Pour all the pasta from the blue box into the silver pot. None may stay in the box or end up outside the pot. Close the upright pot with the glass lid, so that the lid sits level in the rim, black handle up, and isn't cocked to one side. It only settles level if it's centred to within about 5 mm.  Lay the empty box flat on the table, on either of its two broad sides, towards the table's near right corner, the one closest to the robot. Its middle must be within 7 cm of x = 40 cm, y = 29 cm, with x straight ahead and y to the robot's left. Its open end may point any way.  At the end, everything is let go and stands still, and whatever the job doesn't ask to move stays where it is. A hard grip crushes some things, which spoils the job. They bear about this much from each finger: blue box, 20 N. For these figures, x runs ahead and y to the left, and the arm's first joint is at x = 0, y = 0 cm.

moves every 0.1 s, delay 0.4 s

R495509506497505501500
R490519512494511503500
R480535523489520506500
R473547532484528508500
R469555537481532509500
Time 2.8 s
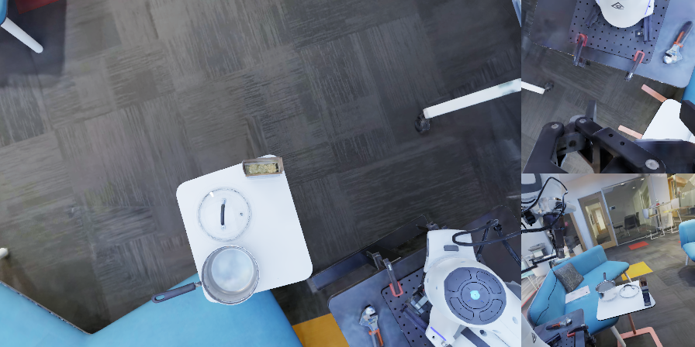C586 R586719213525596489430510430086e653646139

R466558540479534508500
R464558541479535508500
R463555543479535508500
R462553544480535508500
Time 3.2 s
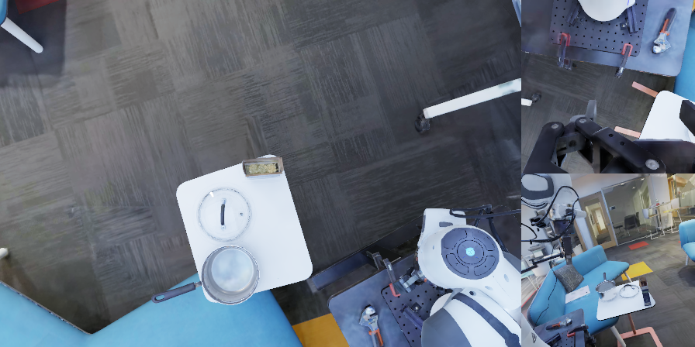C586 R580730219514595474416497445086e646642148

R462552545480535508500
R462552546480534507500
R463553547480534507500
R463554548480534507500
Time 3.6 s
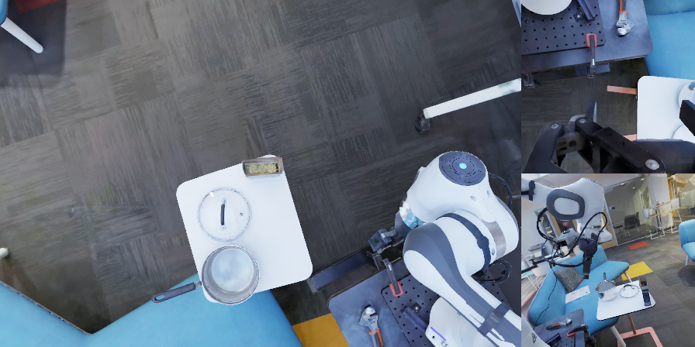C586 R571748229493588453404481479086e633638168

R463555548480534508500
R464556549480534508500
R465556549481533508500
R465557550481533508500
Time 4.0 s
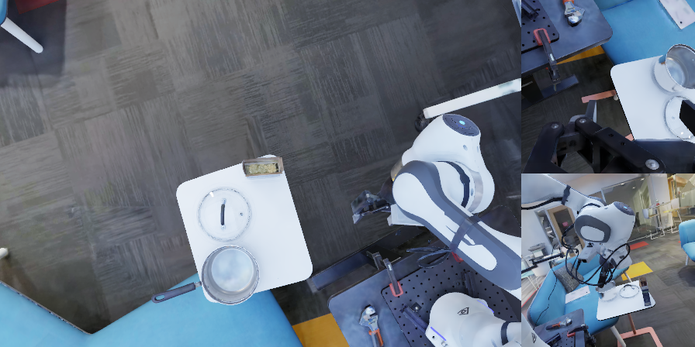C586 R561764240467576443406472517086e623641190

R465557550481532508500
R465557550481532509500
R465557550481533509500
R464557548481533510500
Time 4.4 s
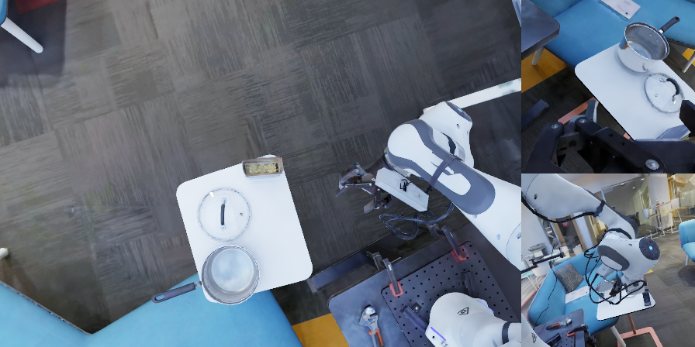C586 R551780251442560446420472553086e615651210

R463556547481533510500
R460556541481533509500
R457555536480533509500
R456549527481530508500
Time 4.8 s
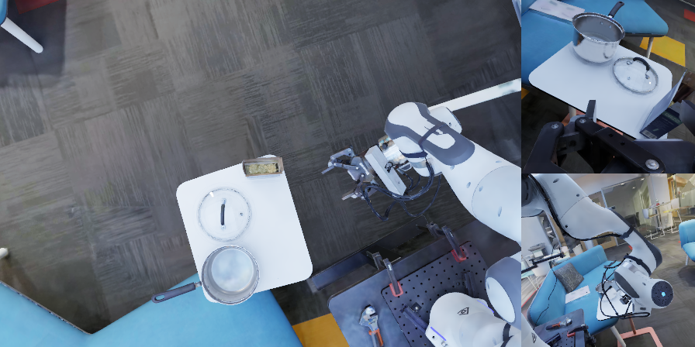C586 R542797263421545459446478581086e610666227

R457544520483527508500
R470528515488519505500
R483515513493511503500
R494504514497506501500
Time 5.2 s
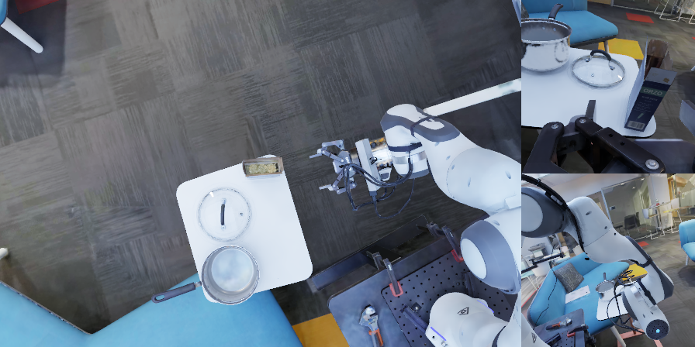C586 R531813272407531480477491597086e609682238

R499498515498504500500
R499497513498504500500
R499498509498503500500
R499499505498502500500
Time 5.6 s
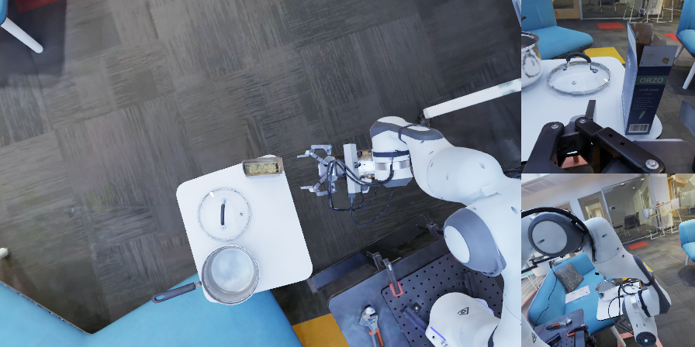C586 R523821272404526490489499599086e607691242

R499500502
hold
hold
hold
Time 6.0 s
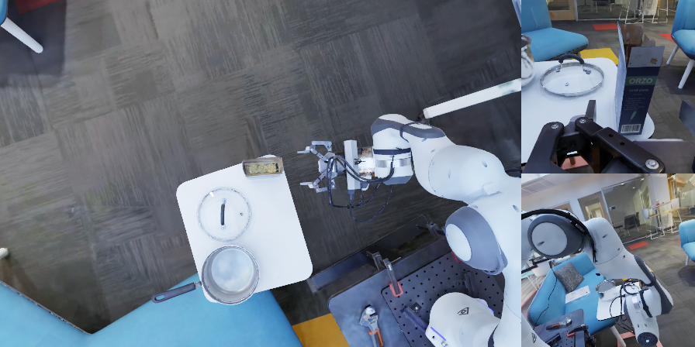C586 R523820275404525492492500600086e608692242

hold
hold
R489504502499500499500
R478507503
